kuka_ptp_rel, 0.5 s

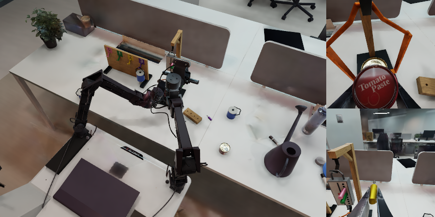R joints 39 71 67 5 31 -1, 384 -126 403, 99 12 -2, 12 -99 0, 10. L joints -50 111 67 12 -41 -20, 411 -13 123, 90 -9 -44, -10 -99 -2, 52. Camera -399 -448 1189, 53 30 -80, 49 -87 0

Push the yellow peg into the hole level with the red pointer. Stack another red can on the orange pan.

R: GRIP(0.0)
L: PTP_REL {A1 4.47, A2 4.24, A3 6.05, A4 -0.40, A5 4.07, A6 3.10}
L: GRIP(10.4)
